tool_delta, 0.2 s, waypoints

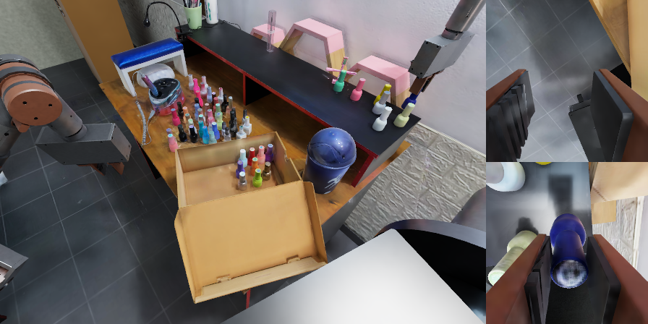R 525 388 617, 1 100 0, 87 -1 50, 19. L -333 455 364, -1 98 17, 100 0 7, 33. Base. Head -25 50. Camera 659, 0 76 64, 100 0 0

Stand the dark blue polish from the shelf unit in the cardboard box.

R499501449500500500492 L500500500500500500499 B500500500 E500500
